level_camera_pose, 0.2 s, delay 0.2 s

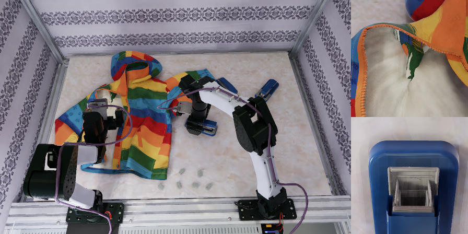R 81 924 496, 1 100 -2, 33 1 94, 81. L -297 865 526, -5 37 93, 100 2 5, 96. Camera 953, -1 87 49, 100 1 0
R520731374501600498533501594081 L426716382495537593600502505096

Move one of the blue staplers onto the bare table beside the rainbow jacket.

R521736375501600499535501594080
